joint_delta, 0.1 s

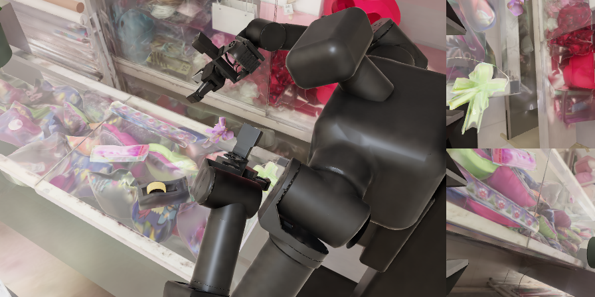R joints -35 -53 36 -115 -87 53 -35, 527 -181 116, 69 28 -67, 37 -93 0, 88. L joints -17 46 -48 -152 12 67 -43, 226 -6 79, -2 -70 -71, -100 5 -3, 91. Camera -37 596 914, 33 -58 -75, -87 -50 0

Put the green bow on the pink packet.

R500500500500500500500501 L465486465509495511485499
